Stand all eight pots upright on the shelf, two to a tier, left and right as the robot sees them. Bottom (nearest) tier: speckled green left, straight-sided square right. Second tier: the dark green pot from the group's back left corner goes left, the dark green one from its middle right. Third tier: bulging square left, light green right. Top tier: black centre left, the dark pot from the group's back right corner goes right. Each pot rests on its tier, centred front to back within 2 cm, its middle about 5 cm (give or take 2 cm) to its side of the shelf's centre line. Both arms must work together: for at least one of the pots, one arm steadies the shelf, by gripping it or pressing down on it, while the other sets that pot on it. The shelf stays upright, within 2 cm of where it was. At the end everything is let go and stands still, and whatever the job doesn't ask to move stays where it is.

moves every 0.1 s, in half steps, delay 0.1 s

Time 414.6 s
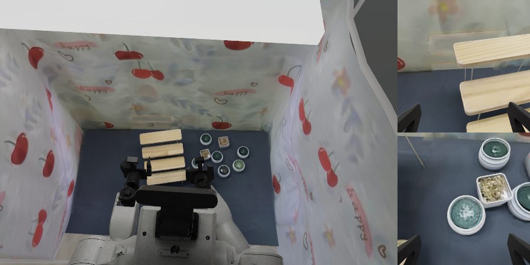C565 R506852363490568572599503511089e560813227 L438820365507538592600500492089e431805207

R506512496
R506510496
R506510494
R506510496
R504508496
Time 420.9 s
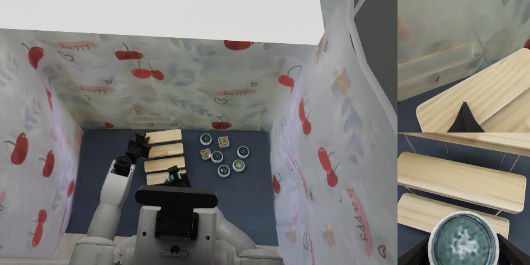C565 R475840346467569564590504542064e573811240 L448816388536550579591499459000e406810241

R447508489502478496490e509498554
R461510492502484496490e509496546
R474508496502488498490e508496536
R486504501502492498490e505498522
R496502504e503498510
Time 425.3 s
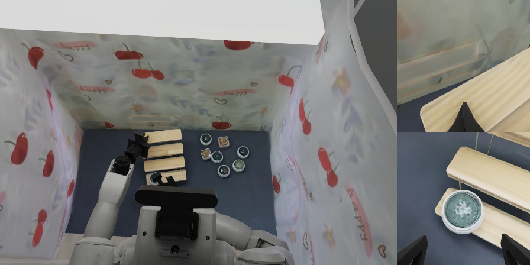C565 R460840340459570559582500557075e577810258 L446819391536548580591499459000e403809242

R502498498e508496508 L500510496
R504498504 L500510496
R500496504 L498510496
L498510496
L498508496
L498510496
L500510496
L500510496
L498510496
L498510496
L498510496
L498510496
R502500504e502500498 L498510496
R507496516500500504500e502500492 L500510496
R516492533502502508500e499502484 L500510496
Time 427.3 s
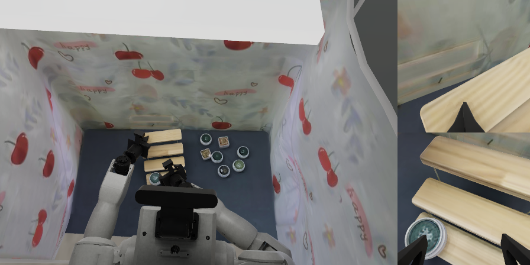C565 R471834356454561564584506554075e578810252 L446819391536548580591499459000e403809242

R596510558506508508500e491504444 L498510496
R609520546504506504500e490502440 L498510496
R622528537502504500500e492500440 L498510496
R628536524502504498500e493498442 L498510496
R629540510500504496500e495496442 L498510496
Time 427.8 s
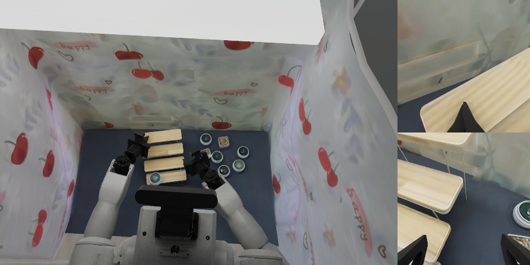C565 R500835373456555571586505550075e577810240 L446819391536548580591499459000e403809242

R626544494496502494500e495496444 L500510496
R619544485494500492500e495494450 L500510496
R607540480494502492500e495494456 L498510496
R587536477494502494500e496494462 L498510496
R563530476494500496500e496496470 L498510496
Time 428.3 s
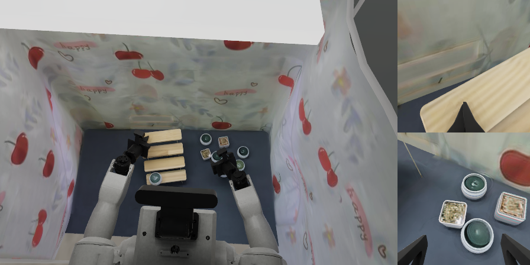C565 R532842373460558571587500549075e577809229 L446819391536548580591499459000e403809242

R535522484e495498482 L498510496
R511512491e495500490 L498510496
R498506494 L500510496
R498506496 L500510496
R498506496 L498510496
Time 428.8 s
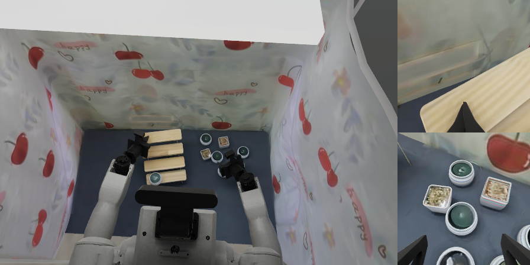C565 R539844371461560570587499549075e577808226 L446819391536548580591499459000e403809242

R498506496 L498510496
R498506496 L498510496
R500504496 L498510496
R500504498 L498510496
L498510496
L498510496
L500510496
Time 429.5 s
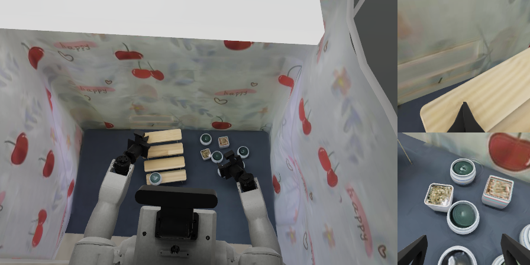C565 R539845371461560570587500549075e577809226 L446819391536548580591499459000e403809242

L498510496
L498510496
L498510496
R496528504498500498515 L500510496
R495558510498498498515 L498510496
R494552508498498498508 L498510496
R491546519498500498500 L498510496
R488552527498500498500 L500510496
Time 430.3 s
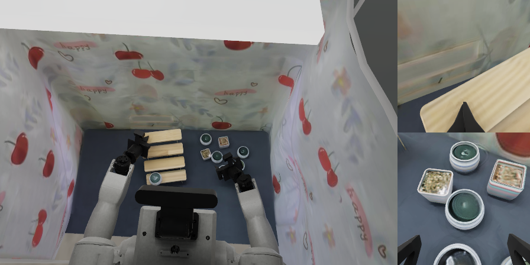C565 R538855371461563568587500550089e575809228 L446819391536548580591499459000e403809242

R488536527 L498510496
R484536531498498498500 L498510496
R478542541498498498500 L498510496
R482528541 L500510496
R484508535 L498510496
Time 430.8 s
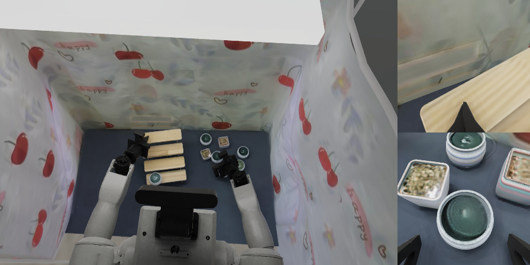C565 R534866378461564566586500551089e572812236 L446819391536548580591499459000e403809242

R488510527 L498510496
R489510523 L498510496
R491504519 L500510496
R497498510500500500460 L500508496
R500500504500500498460 L498510496
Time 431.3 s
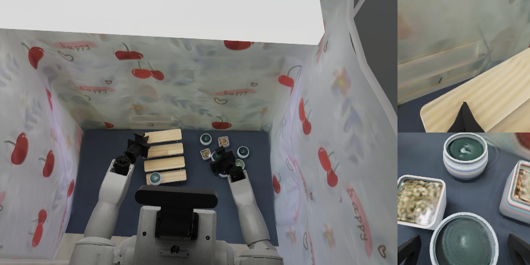C565 R531868383461564566586500551082e569813242 L446819391536548580591499459000e403809242

R502500502500500498460 L498510496
R502500502500500500460 L498510496
R502500502500500500460 L498510496
R502500502500500500460 L498510496
R502490498 L500510496
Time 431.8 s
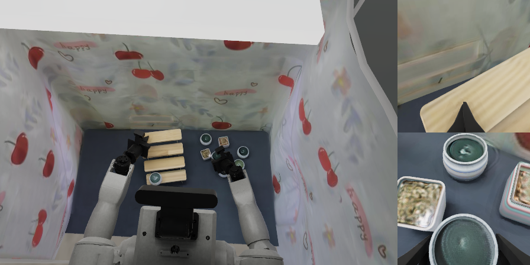C565 R531868384461564566586500551063e569813242 L446819391536548580591499459000e403809242

R502482492 L500510496
R507466478 L498510496
R506444468 L498510496
R509442457 L498510496
R513446457 L498510496
R513454453 L498510496
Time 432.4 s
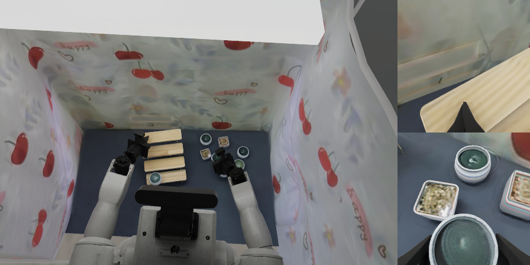C565 R531858377461565566586500551063e572812236 L446819391536548580591499459000e403809242

R511454449 L500510496
R506472468 L500508496
R503490488 L498510496
R500496500 L498510496
R500496502 L498510496
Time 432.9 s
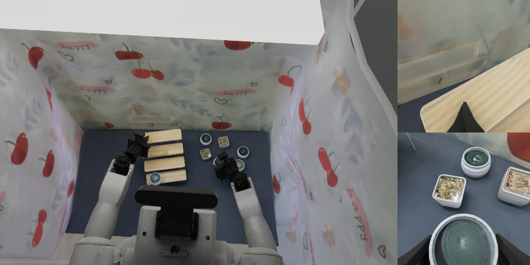C565 R532851370461565565586500551063e575810228 L446819391536548580591499459000e403809242

R500496502 L498510496
R500496502 L498510496
L500510496
L500510496
L498508496
L498510496
L498510496
L498510496
L500510496
R496496502500502500490e498500500 L500510496
R482490505502504500490e496502504 L498510496
R461482510504508502490e496502508 L498510496
R439472512506508504490e495504512 L498510496
R420462509506508504490e493504516 L498510496
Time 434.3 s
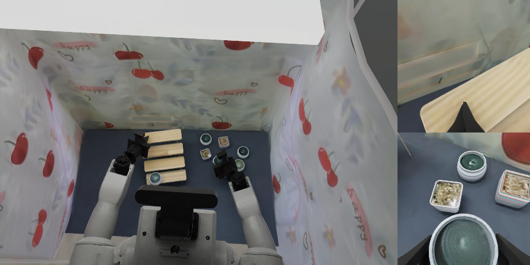C565 R529850371464564568588500547063e575810229 L446819391536548580591499459000e403809242

R422458507506514502490e493504518 L498510496
R416456501504514504490e493504522 L498510496
R413458489502512504490e493504522 L500510496
R419462483500512500490e493504522 L500510496
R426464476498510498490e495504522 L498510496
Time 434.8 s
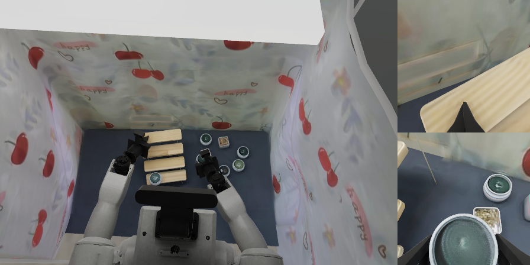C565 R511842371470561573593501537063e573811233 L446819391536548580591499459000e403809242

R432468472498508498490e495504520 L498510496
R444472471498508498490e495502516 L498510496
R456478473496506496490e497502514 L498510496
R467482476e497502512 L498510496
R479486487e498500506 L500510496
